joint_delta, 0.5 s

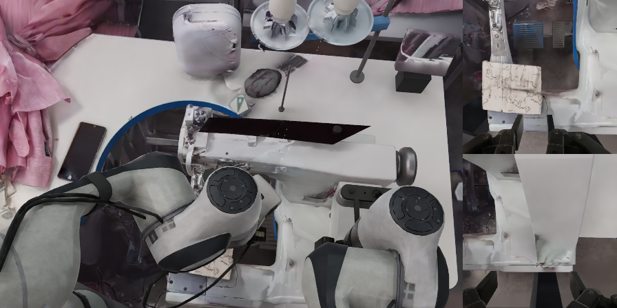R joints 17 -30 4 -155 3 124 -1, 337 -168 235, 0 0 -100, 33 -94 0, 87. L joints -30 -25 -13 -156 -8 131 -56, 277 59 201, 1 0 -100, 34 -94 0, 32. Camera 91 -32 1200, 33 15 -93, 42 -91 0

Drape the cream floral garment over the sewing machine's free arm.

done
